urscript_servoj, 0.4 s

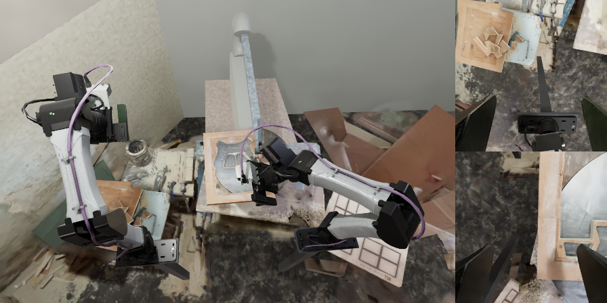R joints 44 72 49 -39 -29 -39, 151 -73 116, -5 64 -77, 100 3 -3, 86. L joints 11 85 111 -87 6 10, 272 351 316, 48 -2 -87, -2 -100 1, 87. Camera -172 40 993, 48 -3 -87, -7 -100 -1
servoj([0.7729, 1.2531, 0.8566, -0.6787, -0.5100, -0.6849]) # right
rq_move(3) # right
servoj([0.1930, 1.4757, 1.9293, -1.5271, 0.1090, 0.1815]) # left
rq_move(0) # left

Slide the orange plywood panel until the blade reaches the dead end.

halt
